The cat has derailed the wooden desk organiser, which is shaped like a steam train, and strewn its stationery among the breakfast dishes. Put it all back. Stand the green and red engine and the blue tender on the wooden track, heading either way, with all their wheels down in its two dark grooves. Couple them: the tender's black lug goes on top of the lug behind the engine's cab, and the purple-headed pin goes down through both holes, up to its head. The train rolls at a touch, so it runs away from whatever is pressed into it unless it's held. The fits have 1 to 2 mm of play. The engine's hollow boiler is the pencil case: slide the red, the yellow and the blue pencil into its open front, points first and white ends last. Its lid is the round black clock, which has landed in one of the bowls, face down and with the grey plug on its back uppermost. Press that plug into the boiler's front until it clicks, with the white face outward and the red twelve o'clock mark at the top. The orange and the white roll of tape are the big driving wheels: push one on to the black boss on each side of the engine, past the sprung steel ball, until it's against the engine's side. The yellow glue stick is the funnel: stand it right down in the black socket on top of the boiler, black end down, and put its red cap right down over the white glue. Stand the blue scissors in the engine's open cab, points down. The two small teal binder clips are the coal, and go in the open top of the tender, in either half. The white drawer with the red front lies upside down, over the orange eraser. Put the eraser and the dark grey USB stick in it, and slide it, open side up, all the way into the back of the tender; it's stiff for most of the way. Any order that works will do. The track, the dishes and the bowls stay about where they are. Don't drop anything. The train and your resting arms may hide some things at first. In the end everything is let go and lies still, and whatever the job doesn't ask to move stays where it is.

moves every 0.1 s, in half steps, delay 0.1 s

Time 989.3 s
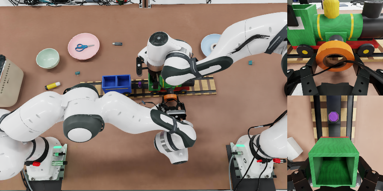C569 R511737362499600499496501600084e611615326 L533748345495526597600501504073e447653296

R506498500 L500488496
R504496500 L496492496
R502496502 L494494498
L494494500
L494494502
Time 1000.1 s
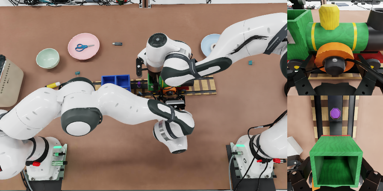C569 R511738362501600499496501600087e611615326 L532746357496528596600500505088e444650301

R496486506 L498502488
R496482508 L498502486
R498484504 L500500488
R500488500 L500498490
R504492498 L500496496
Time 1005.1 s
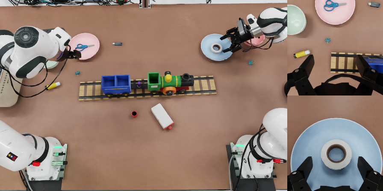C569 R614750428430572498497500600087e681637331 L406702378498593537600499509087e357594258

R500502502 L514492528502510502500
L510496522500506502500
L506500514
L504502506
hold
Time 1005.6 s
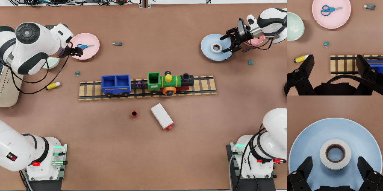C569 R614750429429571499498500600087e681638331 L408701382499593538600500504087e359593261

L498500496
L498496494
L498496494
L498496494
L498496494
L498496494
L498496494
L498496494
R496504498 L498496494
R490508498500498498500 L498496494
R484514498 L498496494
R478520500 L496498494
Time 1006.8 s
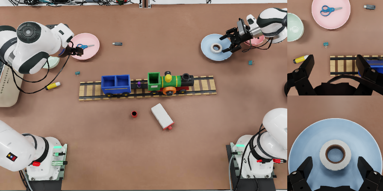C569 R613750429429571498497500600087e681638332 L409701382499593538600500504087e359593262

R478526500 L496500494
R478530502 L498502496
R480530504
R480532508
R482530508
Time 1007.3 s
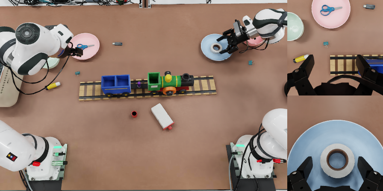C569 R610753427430571496495500600087e679638333 L409701381499593538600499504087e358594261

R484528508
R486524508
R488522508
R492518508
R494516508
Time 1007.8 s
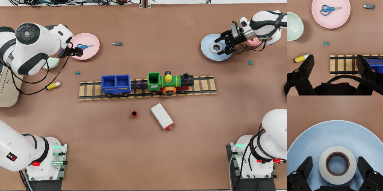C569 R608755427430571496495500600087e679640335 L409701381499593538600499504087e358594261

R496516508
R496514508
R496514506
R496510502
R498506500
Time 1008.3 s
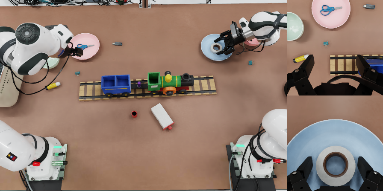C569 R607756428429571498497500600087e679641335 L409701381499593538600499504087e358594261

hold
hold
R504498500
R504498500
hold
hold
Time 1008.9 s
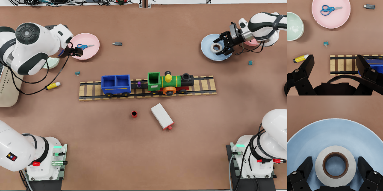C569 R607757428429571498497499600087e679642335 L408701381499593538600499504087e358594261

hold
R502496500
R502496500
R500496500
R500496498500500498460
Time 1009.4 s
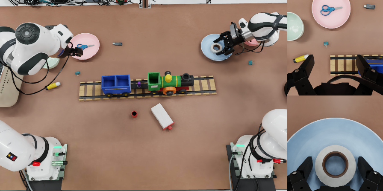C569 R607757429430571498497500600087e679642335 L408701381499593538600499504087e358594261

R500496498500500498460
R500498498500500500460
R500498498500500500460
R500498498500500500460
R500498498500500500460
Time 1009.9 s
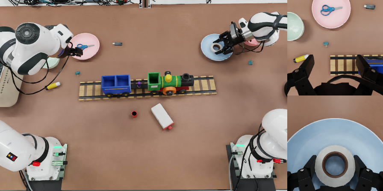C569 R607757429430571498497500600072e679641335 L408701381499593538600500504087e359593261

hold
hold
hold
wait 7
R500486498 L510500498500504502465
R500470498 L524502496498508504465
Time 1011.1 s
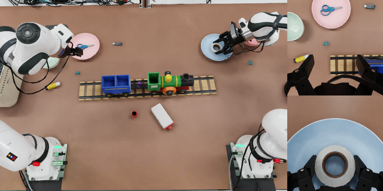C569 R607757429430571498497500600072e679641335 L409701382499593538600500504087e359593261

R496444496494504498490 L558508493494520508467
R490424490488506496490 L588514487490530512484
R468418476472514486490 L618518483488542514500
R448418463458520480490 L634522483486548516500
R422430451446528469490 L634524485484550516500
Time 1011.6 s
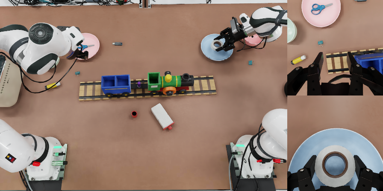C569 R605748428432574496502507600072e675635333 L421702379499594535599505490053e362593266

R405440447440532463490 L630524487484548516500
R397454447440534459490 L624522491486548516500
R396464449442536457490 L622520491486546514500
R398472451444538455490 L614518491486544512500
R400476457446540455490 L606514491488542512500
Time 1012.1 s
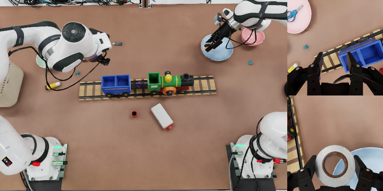C569 R586738416449583478528540587073e657622334 L445706375499596528592512462053e373592277

R406484465450538458490 L598512493488540510500
R412490471454534458490 L594512493490540510500
R426498477460530462490 L594510493490538508500
R434502483466526464490 L594512493490538508500
R438508489470524466490 L592510493490538508500
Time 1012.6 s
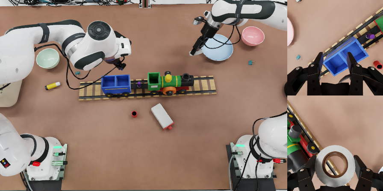C569 R567735405465586463559551562073e639620336 L464709372499598522579514441053e384594285

R440512493472522468490 L590510495490538508500
R444518497474520472490 L586508497490536506500
R446520499476516474490 L582508499490534506500
R450522502478516476490 L576508499490532506500
R450522502480514476490 L574506499492530504500
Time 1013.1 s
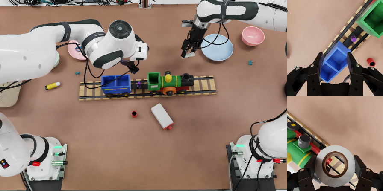C569 R557734399475585454576547545073e630623338 L479711370499599516566513426053e393597291

R454522504482514476490 L570504499492528504500
R456522504482512478490 L564504499494528504500
R460522504484510480490 L560502499494526504500
R464522506486508480490 L558502501494526502500
R468524506488508482490 L556502501494524502500
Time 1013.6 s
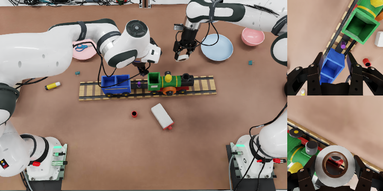C569 R549736395482582446587539531073e623629342 L492714368499599512551511415053e401601297

R468524506488508482490 L554500501494524502500
R470524506488508482490 L550500502494522502500
R470524506488506482490 L548500502494520502500
R470524506490506482490 L544500502496520502500
R470526506490506482490 L542500502496520502500
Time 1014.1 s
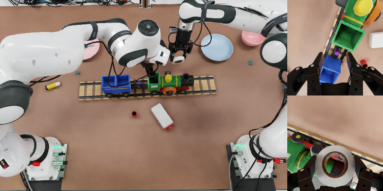C569 R544737393487580441593531522073e617634344 L502715367499600508541508409053e407605300

R472526506490506482490 L542498502496520500500
R474528506490504482490 L542498502496520500500
R474528506492504482490 L542498502496518500500
R474530506492504484490 L540498502496518502500
R474530506492504484490 L540498502496518502500
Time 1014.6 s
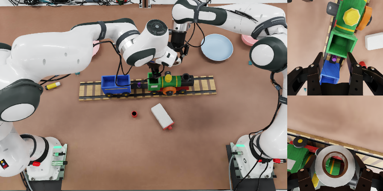C569 R539739391492578438596522515073e612640346 L509716366500600506532506405053e412609303

R476530504492504484490 L540498502496518500500
R478532504492504482490 L540498502496518500500
R478532504492504482490 L538498502496518500500
R478534504492504484490 L538498502496518500500
R478536506494504484490 L540496502496518500500
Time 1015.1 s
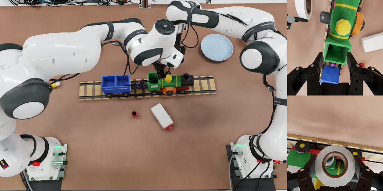C569 R535741389496575434599514510073e607647347 L516717365500600503523503403053e416613306

R480536504494504484490 L540496502498518500500
R482536502494504484490 L540498504498518500500
R484536498494502484490 L540498504498518500500
R484536492494502484490 L538498504498518500500
R488532486496502488490 L538500504498518500500
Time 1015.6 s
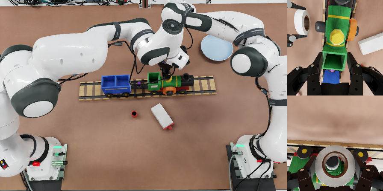C569 R532744388499572431600506505073e602655348 L522718364500600501515501401053e420618308

R490530482498500490490 L538500504498516500500
R496522480500498492490 L534508504498516500500
R498518482 L530512506498514500500
R500516486 L522520506500512500500
R502514490 L514524508500508500500
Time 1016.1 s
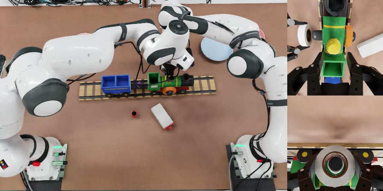C569 R530747384501571429600501503073e600658347 L528721363500600499508499400053e423623310

R502512494 L510526508502508500500
R502512496 L508526508502506500500
R502512498 L508524510504506498500
R502512498 L510524512504506498500
R502512498 L510520512504506498500
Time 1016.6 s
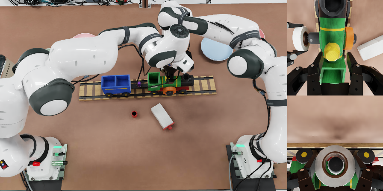C569 R530747384502571429600501503073e600657347 L528727362499600497507497400053e425626311

R504510500 L508516512506506498500
R502506500 L508506514506506496500
L508498514506506496500
L506494514506506498500
L504492514506506498500
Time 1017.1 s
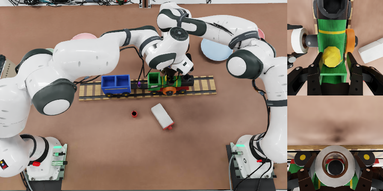C569 R530749383503571430600500504073e599657347 L528730362499600497507497400053e426627312

L504492514506506498500
L504492514506506498500
L504492512506506498500
L500494512506504500500
L498496508
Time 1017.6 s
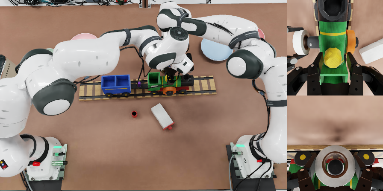C569 R531748383503572430600499504073e599657347 L529730363500600498505498400053e426627312

L496496504
L496496502
L496496502
L496496502
L496496502
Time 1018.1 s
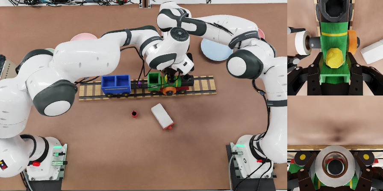C569 R531748383503572430600500505073e599657347 L530730364500600499504499400053e427627311

L496498500
L496498500
L496498498
L496498498
L496500498
L496500498
L496502498
L496502498
L496502498
R500500500498502500490 L496502496
R502498498496502500490 L496500498500498500460
L498500498500498500460
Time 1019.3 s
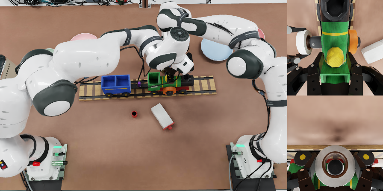C569 R531748384503572430600500505073e599657347 L529730364500600500504500400052e427627311

R500498496494500500490 L498498498500498500460
R498496492492500500490 L500498500500498500465
R496498488492500500490 L500500500500498500465
R494498488494502502490 L502502500500498500465
R492498492
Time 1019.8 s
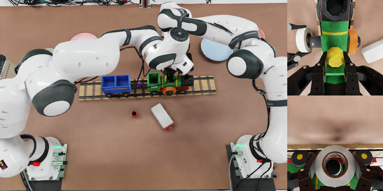C569 R532748383504571429600499505073e599657347 L529730364499600500504500400035e426627311

R492496494
R490494494
R490494494
R490494494
R490494494
R492494494
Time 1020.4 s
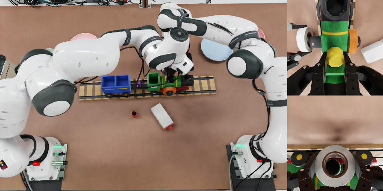C569 R532748382504570429600499505073e599657347 L529730364499600500505500400035e426627311

R494496496
R496498498
hold
hold
hold
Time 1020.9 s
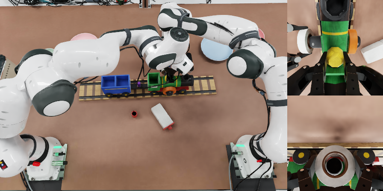C569 R531748382503569428600501504073e600657347 L529730364499600500505500400035e426627311

hold
hold
hold
hold
hold
R498498502502498500490
R498498502
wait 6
R500502500
R502502498
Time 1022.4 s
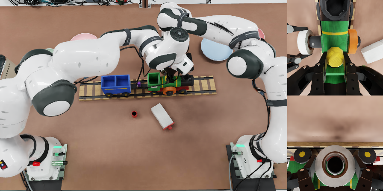C569 R530747382502569428600501504073e599657347 L529730364499600500505500400035e426627311

R502500496504498498490
R504500494
R504502492
R506500490
R508500488
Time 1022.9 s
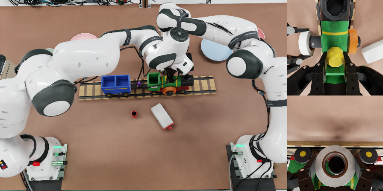C569 R530747381503569428600501505073e599657347 L529730364499600500505500400035e426627311

R508500484
R508498478
R508496472
R508492464
R506492456
R506492450
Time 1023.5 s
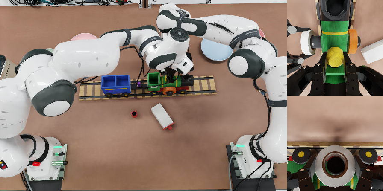C569 R530748380504570429600500505073e600655346 L529730364499600500505500400035e426627311

R505492446
R503494448
R502494452
R500492458
R500492466
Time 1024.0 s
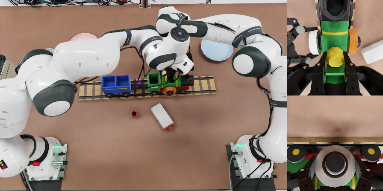C569 R531748375506571429600499508073e601649345 L529730364499600500506500400035e427627311

R498492472498504504490
R498492478498506504490
R498492482500506504490
R498494486500506504490
R498496490500506504490
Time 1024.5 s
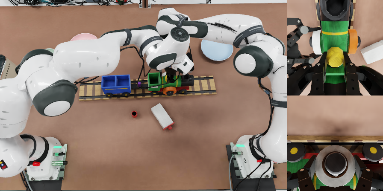C569 R531748373506570429600499508073e601648345 L529730364500600500506500400035e427627311

R498498494
R498502496
R498502494
R498502494
R498502492
R498502492
R498502492
R498502492
R498502492
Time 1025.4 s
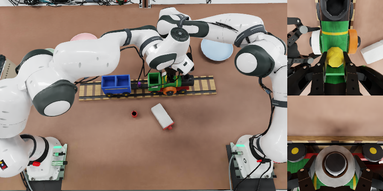C569 R531748373505571430600500507073e602647345 L529730364500600500506500400035e427627311

R498502492
R498500492
R498500492
R498500494
R498500496
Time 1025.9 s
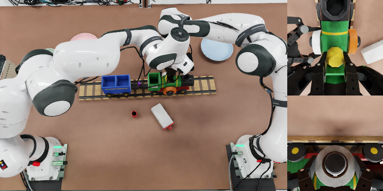C569 R531748373503570429600501505073e603646345 L529730364500600500506500400035e427627311

hold
hold
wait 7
R498500498498498500515 L498502500500502500522
R498500498498498500515 L498502500500502500522
R498500498498498500515 L498502500500502500522
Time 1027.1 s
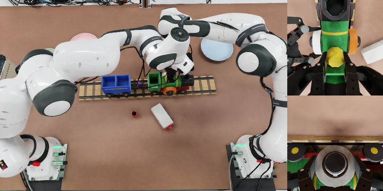C569 R531748373503571429600501505074e603646345 L529730364499600500505500400039e427627311

R502502500500498498511 L498500498500500500515
R512504508 L498492498
R516506514 L498484498
R518506514 L498482498
R514504512 L496482498
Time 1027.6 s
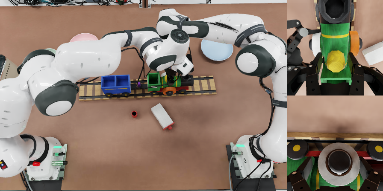C569 R529747371503570429600501506087e602646344 L530732364499600500504500400057e427628312

R510502510 L496484496
R504500508 L494488496
R502500506 L492492494
R500502504 L492498494
R500502504 L490486494
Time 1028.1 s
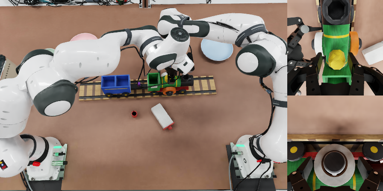C569 R531748372503570429600500505087e602646345 L530730365501600501504501400057e427628311

L492474494
L490450496
L486432496
R496490510 L454438502
R496478520 L424450505
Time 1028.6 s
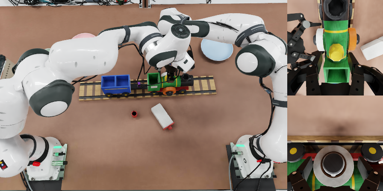C569 R531748373504570429600500506087e602647345 L528723364499600501504501400057e424624310

R494456534 L372466513
R494440544 L334474516
R492414524506496504500 L312474516496502496500
R490394500510494506500 L302472510494502494500
R488370458518488508492 L300470504496502492500
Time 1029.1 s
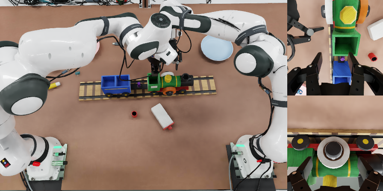C569 R531739378504571430600501507087e602646344 L505716370496600501506502400057e411611306

R495346426522484508492 L302468502498502492500
R503352384528478508493 L306470502498502492500
R511372356534476510500 L310470506498502492500
R518420328536474510500 L314470510500502492500
R524460312538472510500 L318468512500502492500
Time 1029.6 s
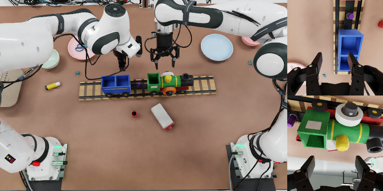C569 R523713366507580440598506519080e605625332 L467711374496600499506500400057e391598295

R528510306536472510500 L322468514502502490500
R530546310534472510500 L324468514502502490500
R534586330532474508500 L328468516502502490500
R531614348532476508500 L332468516502502490500
R529642382528480508500e497470422 L354470515502502490500
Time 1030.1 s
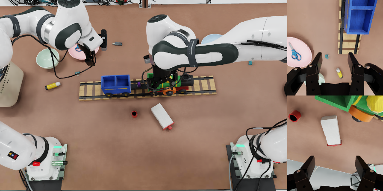C569 R520714332513591461591505541080e609604309 L431706378496600499506499400057e377592283

R529660408526480506500 L374472511502502492500
R531654442522484504500 L414476507502504494500
R526642466518488502500 L444480503500504494500
R520608484512496502500 L474486502
R514582496508500502500 L492490502
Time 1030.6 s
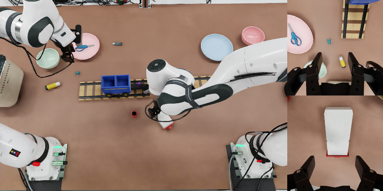C569 R522739314514596475584501554080e605603303 L409702380499600500507500400057e370592275

R512550504506502502500 L502492502
R514528510506504502500 L504492502
R514514510506504502500 L504492502
R514506510506504502500 L504492502
R516506510506504502500 L504492502
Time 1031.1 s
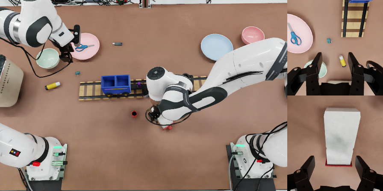C569 R522747313514596476584501555080e602606307 L408702380499600499505500400057e370592275

R516506510506504502500 L504494502
R516506508506504500500 L502496502
R516502504
R512498502
R508494502
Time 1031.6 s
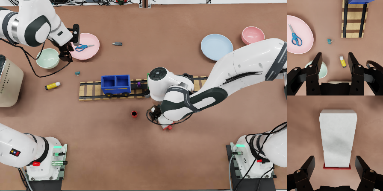C569 R523748314513596477585501553080e602606307 L408701380500600500505500400057e370592274

R504492502
R502494502
hold
hold
R498504498
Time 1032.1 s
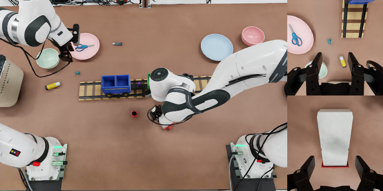C569 R524747315513597480585500553080e603605305 L408701380501600500505500400057e370592274

R498504498
R498504498
R498504496
R498504496
R498504496
R498504496
R498512494496500500500
R500520492
R500532490496500498500
R500540490
R498542492
R498542494
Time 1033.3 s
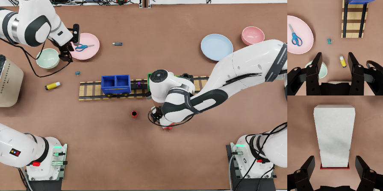C569 R525751313515596477585500553080e602606307 L408701380500600500505500400057e370592274

R498534498
R498526500
R498518502
R498514502
R498508504
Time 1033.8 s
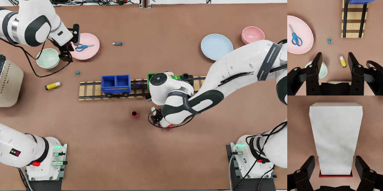C569 R525756311515596476585500553080e599609309 L408701380500600500505500400057e370592274

R498506504
R498504504
R498504504
R498504504
R498504504
hold
